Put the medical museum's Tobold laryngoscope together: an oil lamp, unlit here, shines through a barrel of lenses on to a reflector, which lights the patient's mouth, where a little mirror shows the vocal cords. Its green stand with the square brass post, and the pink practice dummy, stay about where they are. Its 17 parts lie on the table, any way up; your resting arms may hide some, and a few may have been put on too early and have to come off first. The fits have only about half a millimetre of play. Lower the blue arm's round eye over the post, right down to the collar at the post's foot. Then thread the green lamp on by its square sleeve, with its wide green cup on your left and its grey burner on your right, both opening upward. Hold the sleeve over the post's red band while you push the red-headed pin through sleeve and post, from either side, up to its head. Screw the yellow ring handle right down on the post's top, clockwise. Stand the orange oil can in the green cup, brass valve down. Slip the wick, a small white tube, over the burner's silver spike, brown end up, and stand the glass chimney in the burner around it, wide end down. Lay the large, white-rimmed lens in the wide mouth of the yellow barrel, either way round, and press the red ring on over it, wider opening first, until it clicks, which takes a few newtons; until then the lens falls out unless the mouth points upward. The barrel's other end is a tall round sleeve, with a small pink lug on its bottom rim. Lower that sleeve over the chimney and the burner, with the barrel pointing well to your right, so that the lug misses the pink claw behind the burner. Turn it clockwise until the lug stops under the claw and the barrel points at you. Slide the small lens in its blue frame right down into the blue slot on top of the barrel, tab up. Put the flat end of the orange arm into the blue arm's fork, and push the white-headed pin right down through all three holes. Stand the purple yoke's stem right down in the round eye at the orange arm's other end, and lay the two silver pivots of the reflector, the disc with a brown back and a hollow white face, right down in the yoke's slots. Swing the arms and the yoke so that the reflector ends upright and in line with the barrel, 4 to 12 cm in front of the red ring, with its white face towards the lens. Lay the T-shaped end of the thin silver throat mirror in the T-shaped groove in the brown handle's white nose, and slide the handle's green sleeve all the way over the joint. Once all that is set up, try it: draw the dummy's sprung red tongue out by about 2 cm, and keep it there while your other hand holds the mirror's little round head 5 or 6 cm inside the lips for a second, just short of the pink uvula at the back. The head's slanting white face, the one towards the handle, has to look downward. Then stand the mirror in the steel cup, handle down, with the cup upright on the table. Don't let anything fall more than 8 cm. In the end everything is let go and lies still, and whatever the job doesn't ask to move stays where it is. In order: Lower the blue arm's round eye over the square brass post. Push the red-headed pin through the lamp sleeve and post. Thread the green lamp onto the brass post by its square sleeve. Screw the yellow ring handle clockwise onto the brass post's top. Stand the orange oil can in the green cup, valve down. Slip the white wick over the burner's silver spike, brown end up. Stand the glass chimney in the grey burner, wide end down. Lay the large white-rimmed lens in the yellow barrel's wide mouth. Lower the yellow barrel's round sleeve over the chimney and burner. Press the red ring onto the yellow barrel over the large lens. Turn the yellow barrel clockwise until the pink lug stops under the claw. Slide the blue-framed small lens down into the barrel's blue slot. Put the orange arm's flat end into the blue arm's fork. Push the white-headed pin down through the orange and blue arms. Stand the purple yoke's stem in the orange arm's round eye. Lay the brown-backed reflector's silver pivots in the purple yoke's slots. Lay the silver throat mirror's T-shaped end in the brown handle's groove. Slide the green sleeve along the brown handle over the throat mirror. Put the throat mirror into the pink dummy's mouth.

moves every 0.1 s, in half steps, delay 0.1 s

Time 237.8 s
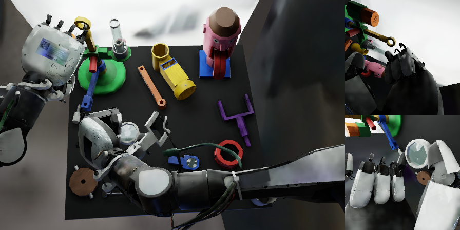C568 R476680312515597520590495457047 L449655343523587544528451582051

R572448505506508502490 L554524508497520518506
R572446503504508502490 L556526509497520518505
R570446503504508502490 L558526509495522516505
R570446501504508502490 L563528511495522516505
R570446497504510502490 L563530511497522516505
